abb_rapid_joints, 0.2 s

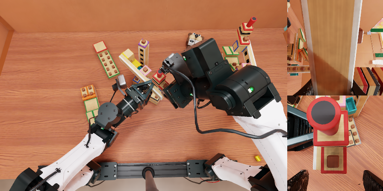R joints 33 82 101 -79 -6 -7, 257 -59 318, 35 36 -87, 67 -74 -3, 57. L joints -34 71 24 51 15 -92, 294 0 260, 66 -75 8, -4 7 100, 31. Camera 60 34 796, 34 -1 -94, -3 -100 0
T_ROB_R: MoveAbsJ [33.3,82.3,100.8,-79.2,-6.5,-6.9], vmax, fine, tool0;
T_ROB_R: g_MoveTo 57.3;
T_ROB_L: MoveAbsJ [-33.8,71.1,24.4,51.1,15.0,-92.1], vmax, fine, tool0;
T_ROB_L: g_MoveTo 30.9;

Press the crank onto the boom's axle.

T_ROB_R: MoveAbsJ [33.1,82.8,102.3,-79.9,-6.5,-7.1], vmax, fine, tool0;
T_ROB_R: g_MoveTo 57.9;
T_ROB_L: MoveAbsJ [-33.9,72.3,24.1,50.3,15.0,-91.3], vmax, fine, tool0;
T_ROB_L: g_MoveTo 0.0;
